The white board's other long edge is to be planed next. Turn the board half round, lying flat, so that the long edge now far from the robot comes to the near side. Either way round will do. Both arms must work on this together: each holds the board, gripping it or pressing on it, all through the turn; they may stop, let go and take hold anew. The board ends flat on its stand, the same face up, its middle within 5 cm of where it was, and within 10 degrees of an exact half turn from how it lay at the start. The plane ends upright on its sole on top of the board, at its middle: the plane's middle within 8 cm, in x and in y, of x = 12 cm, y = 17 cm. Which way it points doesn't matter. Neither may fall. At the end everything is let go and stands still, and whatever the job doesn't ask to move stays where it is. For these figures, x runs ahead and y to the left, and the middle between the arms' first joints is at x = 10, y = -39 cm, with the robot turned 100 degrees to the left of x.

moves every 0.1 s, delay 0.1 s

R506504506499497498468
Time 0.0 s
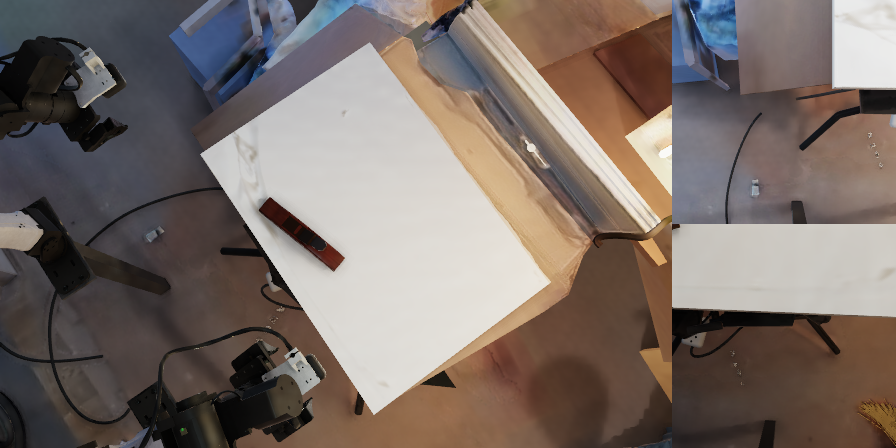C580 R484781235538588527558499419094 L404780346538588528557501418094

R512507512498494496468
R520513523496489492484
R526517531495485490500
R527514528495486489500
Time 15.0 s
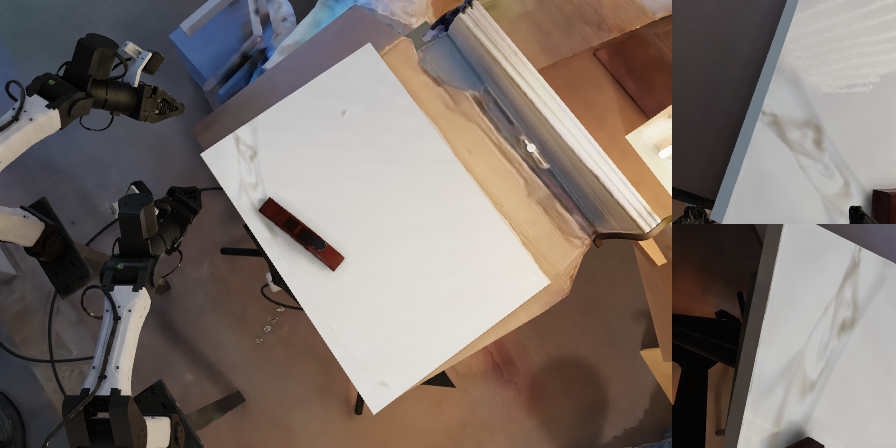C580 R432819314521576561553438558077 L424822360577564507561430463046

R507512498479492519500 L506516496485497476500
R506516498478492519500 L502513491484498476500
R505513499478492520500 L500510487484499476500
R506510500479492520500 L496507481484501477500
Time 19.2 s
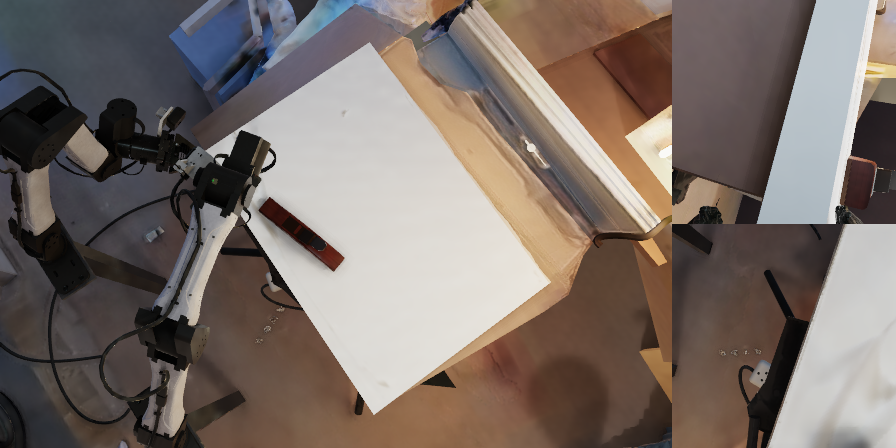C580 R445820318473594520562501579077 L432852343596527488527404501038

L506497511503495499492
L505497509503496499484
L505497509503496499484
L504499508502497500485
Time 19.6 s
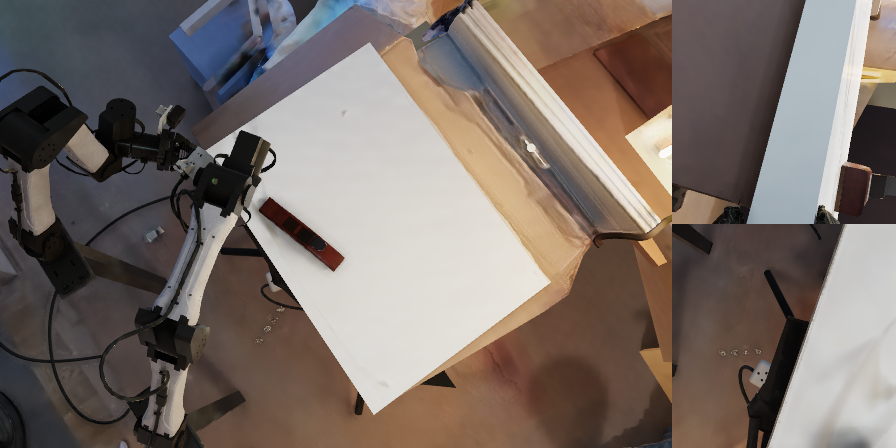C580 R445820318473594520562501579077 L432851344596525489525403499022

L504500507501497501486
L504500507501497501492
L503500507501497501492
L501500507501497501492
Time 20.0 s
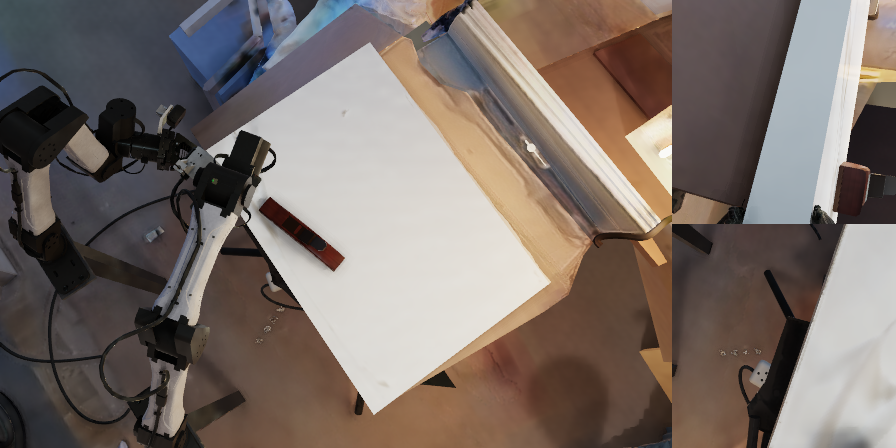C580 R445820318473594520562501579077 L432851344596525489525403499022

L500500508501497501490
L495500510501497501490
L490500511501497501490
L484500513501497501490
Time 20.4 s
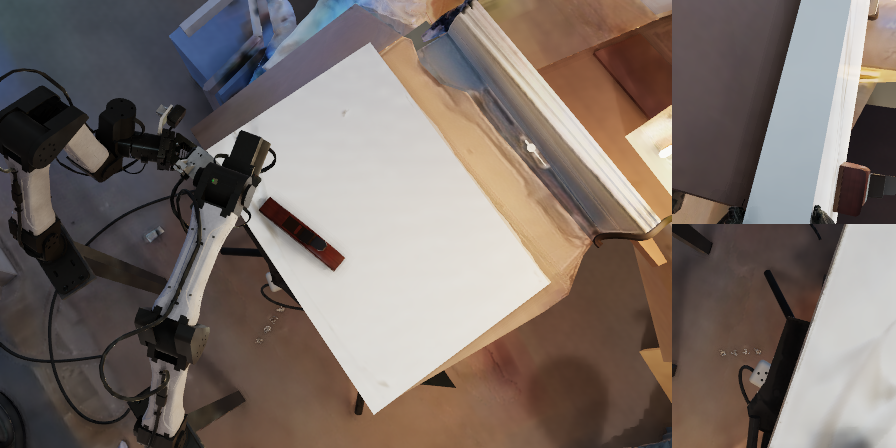C580 R445820318473594520562501579077 L432851344596525489525403499022

L477500515
L468501518
L461501519501497501490
L456501520501497502490
L453500519501497502490
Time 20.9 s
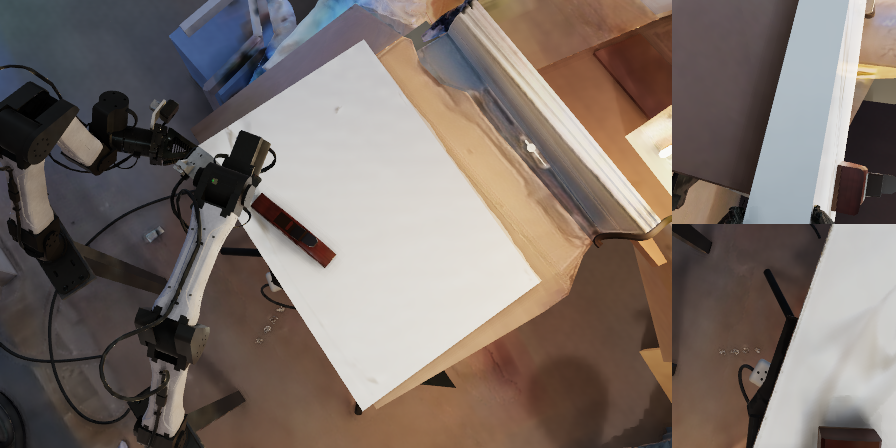C580 R446820318473594520562501579077 L427851347596524488524403499022

L453500518500497502490
L453500516500497502490
L453500514500497502490
L453500512499498502490
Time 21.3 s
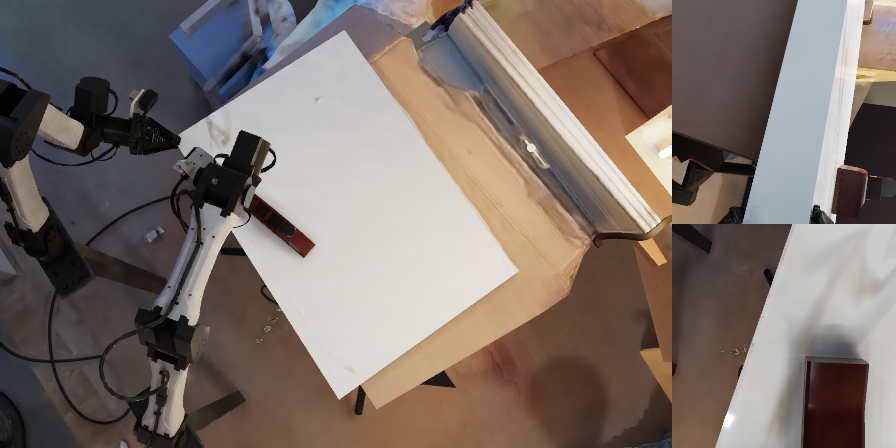C580 R446820318473594520562501579077 L415851354597523489523403498022

L454500510499497502490
L455500508499497503490
L459499505
L463499503
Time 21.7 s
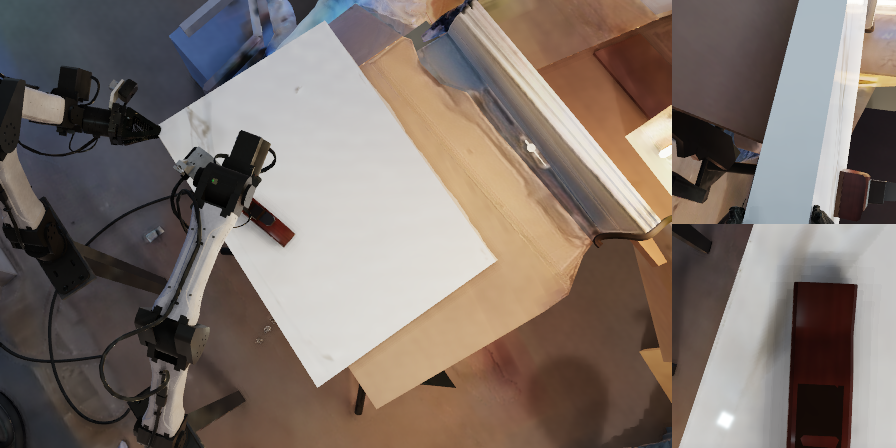C580 R446820318473594520562501579077 L405851359597524491524403498022

L467499500
L470498499
L475499497
L479499497
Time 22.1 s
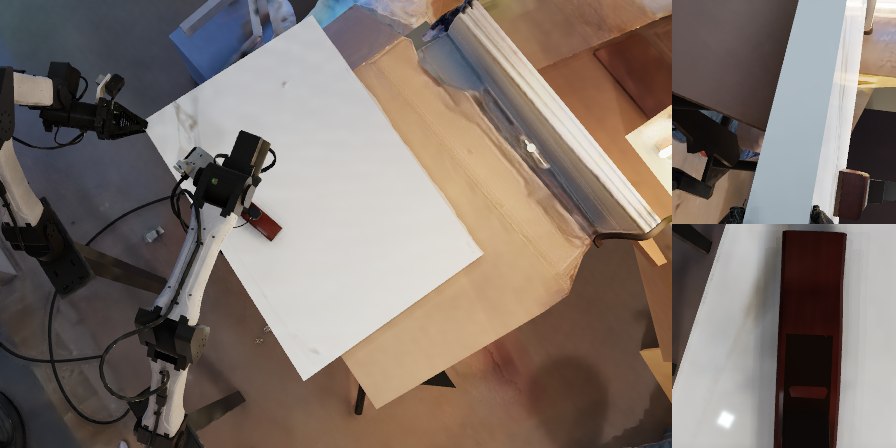C580 R446820318473594520562501579077 L398851361597524491524403498022

L483499496
L485499496
L487499496500499501540
L487499497500499501540
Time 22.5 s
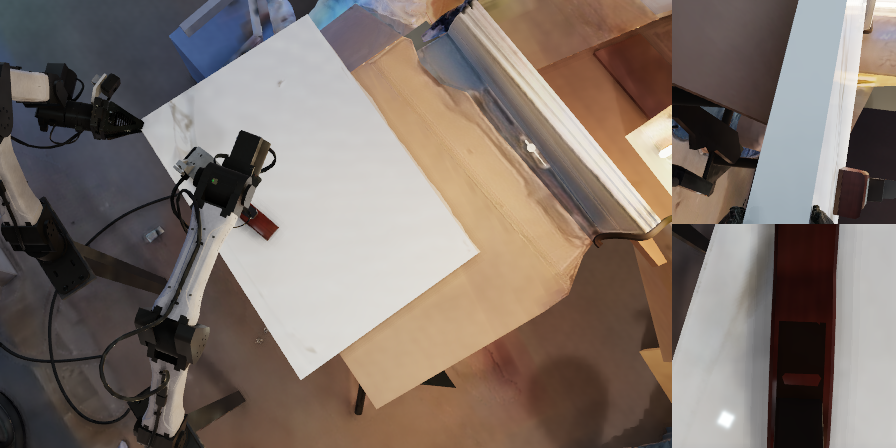C580 R446820318473594520562501579077 L397852361596525491525403497029

L490496496497498499525
L495493491494498497500
L498491489492498496500
L500492490492499496500
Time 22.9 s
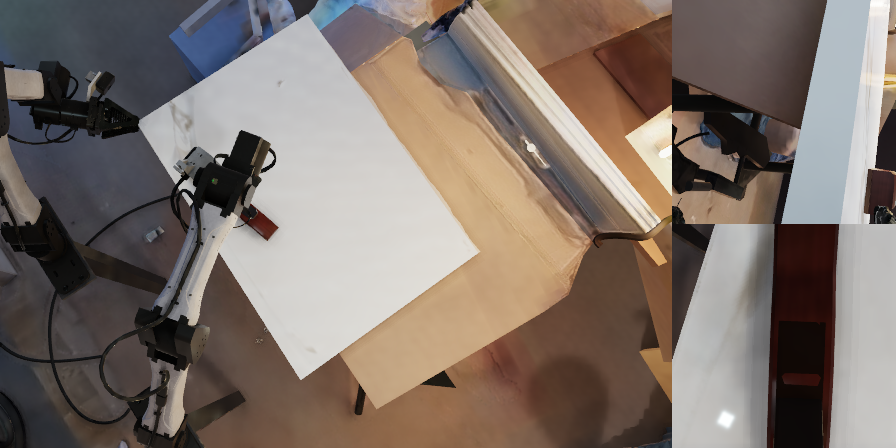C580 R446820318473594520562501579077 L394853363595530493529405491061

L501492490492499496500
L495492493493498497500
L489493497494498498500
L478491500496498498500
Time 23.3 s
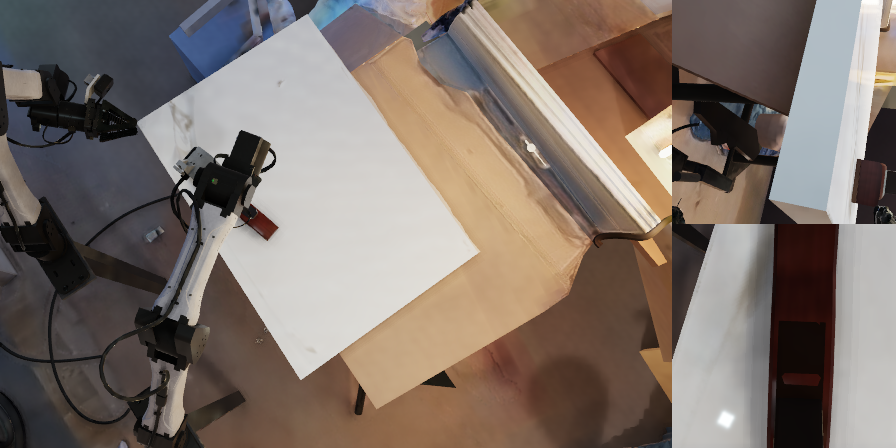C580 R446820318473594520562501579077 L393852361596528492528404496061

L472489503
L474475503
L480464498499503500500
L489452493498505501500
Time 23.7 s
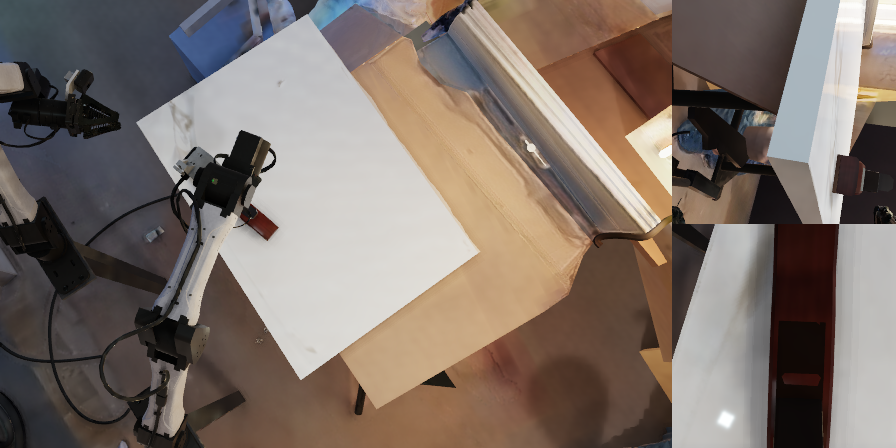C580 R446820318473594520562501579077 L384848363597525497525403499061

L494443492499505501500
L496454494501504502500
L498470495500503502500
L499486494499503502500
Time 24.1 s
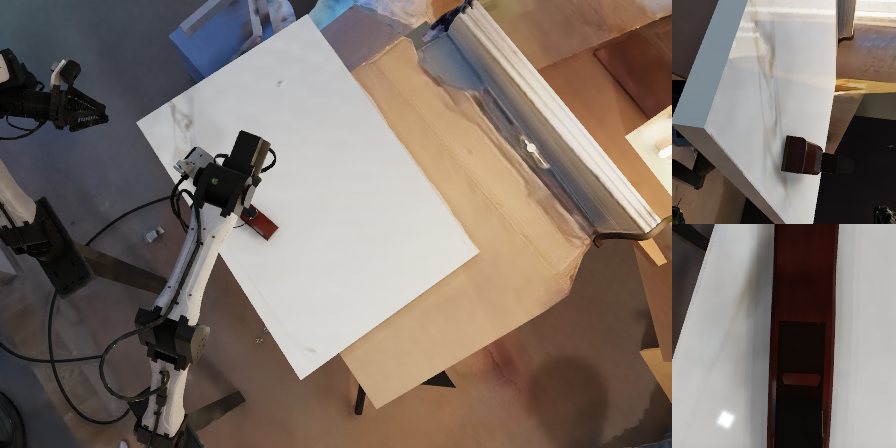C580 R446820318473594520562501579077 L382836362597524495524403498061

L499493496499503502500
L498494497500503503500
L498495498500502503500
L499495499501502503500
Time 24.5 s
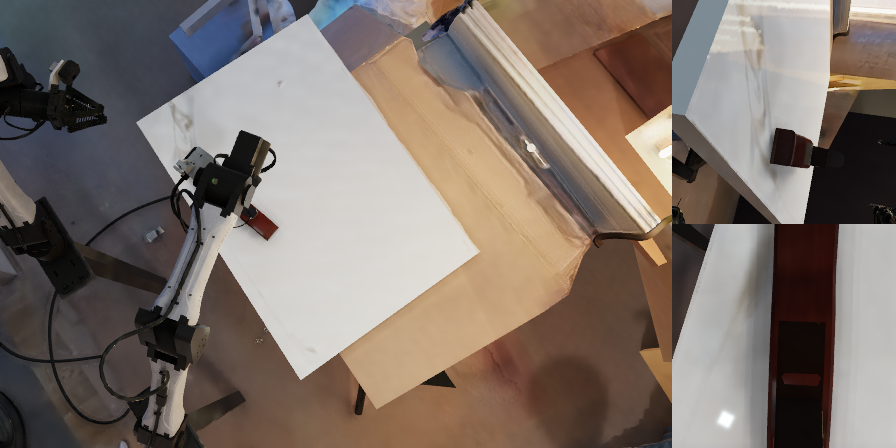C580 R446820318473594520562501579077 L382834361597524493524403500061

L499495500
L499496501
hold
hold
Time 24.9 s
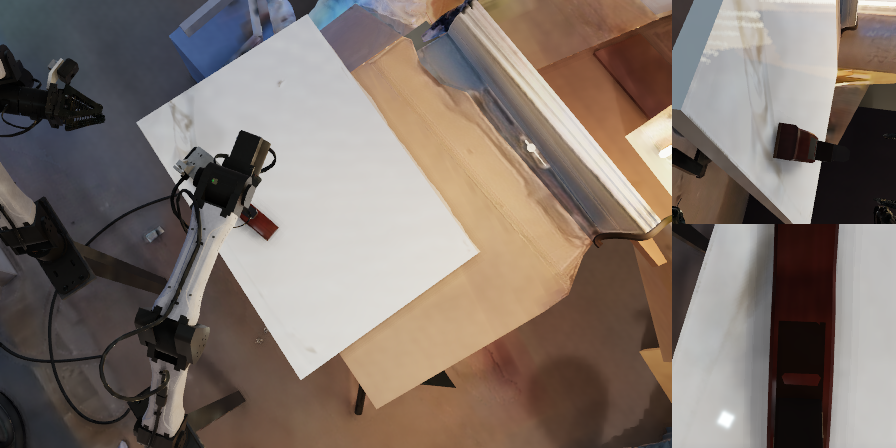C580 R446820318473594520562501579077 L382833361596526492526403497061

hold
hold
R502507503503501502500
R503514506505501505500
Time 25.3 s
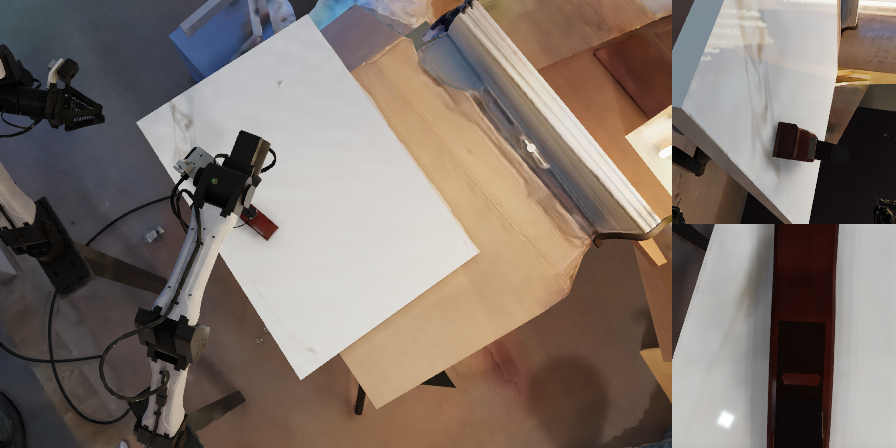C580 R446820318473594520562501579077 L382833361596526492526403498061

R503528507506502507500
R504530508508502508500
R501529508509501506500
R499523509510500503500
